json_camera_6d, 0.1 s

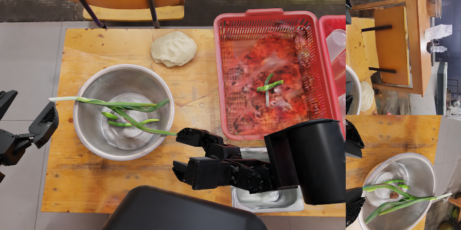R 12 87 683, -64 -9 76, 12 -99 -2, 47. L -302 -47 638, 30 -79 53, 95 28 -13, 82. Camera 852, -2 -29 -96
{"right": {"position": [0.012, 0.087, 0.683], "rotation": [-0.760, -0.083, -0.644, 0.125, -0.992, -0.019], "gripper": 0.047}, "left": {"position": [-0.302, -0.047, 0.638], "rotation": [0.048, -0.543, -0.838, 0.952, 0.278, -0.126], "gripper": 0.082}}

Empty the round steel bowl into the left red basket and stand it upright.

{"right": {"position": [-0.017, 0.096, 0.695], "rotation": [-0.744, 0.064, -0.666, -0.003, -0.996, -0.092], "gripper": 0.047}, "left": {"position": [-0.302, -0.047, 0.638], "rotation": [0.048, -0.543, -0.838, 0.952, 0.278, -0.126], "gripper": 0.082}}
